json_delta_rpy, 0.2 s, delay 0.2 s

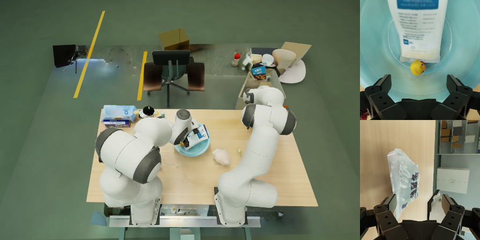R 356 -506 90, -91 3 -41, -41 2 91, 70. L 341 25 102, 0 0 -100, -94 -35 0, 85. Camera -111 44 1237, 46 0 -89, -1 -100 0

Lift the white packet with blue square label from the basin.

{"right": {"position": {"x": 3.9, "y": 12.4, "z": 38.8}, "rotation": {"roll": -0.9, "pitch": -1.1, "yaw": -8.1}, "grip": 0.76}}
